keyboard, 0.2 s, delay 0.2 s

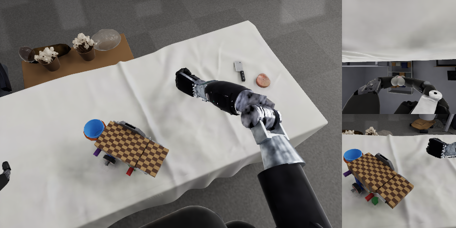R 67 720 534, -8 43 90, -100 0 -9, 9, tips 27 26 141, 16 57 139, 2 26 75, -14 30 76, -32 34 79. L -491 631 172, -19 60 78, -28 -79 54, 34, tips -16 20 141, -5 77 137, 6 33 70, 22 35 69, 39 39 70. Camera 764, 1 89 45, 100 -1 0

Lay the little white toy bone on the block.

R> a14 r44 s16 k1 q5 l1 x9 L> z7
